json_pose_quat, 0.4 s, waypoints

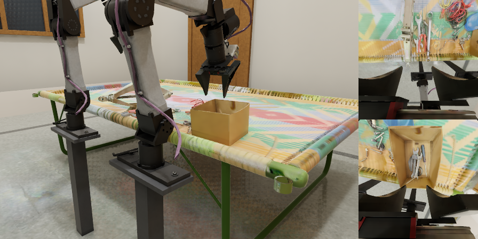R 273 -219 167, 41 12 -90, 22 -98 -2, 60. L 273 271 300, 46 -2 -89, -2 -100 1, 87. Camera -369 -711 283, 68 69 -25, 71 -70 0
{"right": {"position": [0.273, -0.219, 0.167], "rotation": [0.036, -0.970, -0.105, -0.217], "gripper": 0.060}, "left": {"position": [0.273, 0.271, 0.300], "rotation": [0.008, 0.972, -0.009, 0.236], "gripper": 0.087}}

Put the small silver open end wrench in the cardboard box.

{"done": true}
